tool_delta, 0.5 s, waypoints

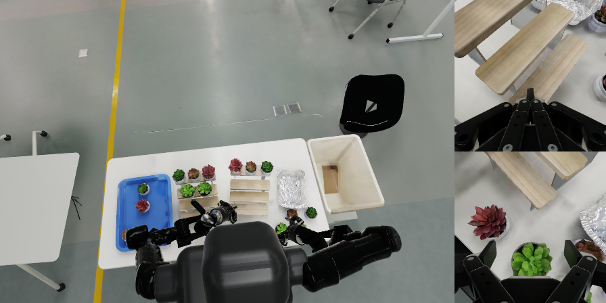R 236 1243 172, -39 84 37, 67 -2 74, 88. L 20 1268 263, 52 76 39, 61 0 -79, 0. Camera 1356, -1 91 41, 100 1 0

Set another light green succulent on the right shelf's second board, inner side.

R419550462493481516501 L492502516499499501500
